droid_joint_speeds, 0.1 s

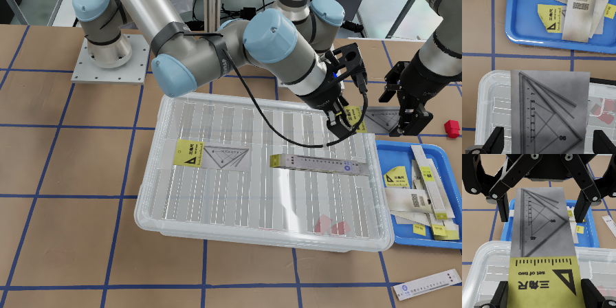R joints 125 -61 78 -137 -54 -46, 479 307 306, 0 71 -70, 100 0 0, 74. L joints -72 -87 -97 -87 91 -72, 480 397 311, -3 2 -100, 100 0 -3, 88. Camera 870 7 830, -49 6 -87, 2 100 6

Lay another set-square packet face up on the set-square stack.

[-0.04, -0.21, 0.20, 0.07, -0.29, 0.14, 0.30, 0.33, -0.11, 0.21, -0.03, -0.07, 0.33, 0.00]
